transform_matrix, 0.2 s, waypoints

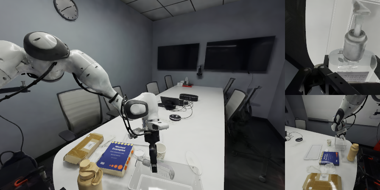R 487 -360 188, -32 -28 -90, 81 41 -42, 72. Camera 105 -544 649, 81 52 -26, 54 -84 -1
matrix: -0.492 0.809 -0.321 0.487 0.866 0.414 -0.281 -0.360 -0.095 -0.417 -0.904 0.188; gripper: 0.072

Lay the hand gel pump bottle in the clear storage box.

matrix: -0.428 0.864 -0.266 0.502 0.892 0.358 -0.276 -0.375 -0.143 -0.355 -0.924 0.143; gripper: 0.033
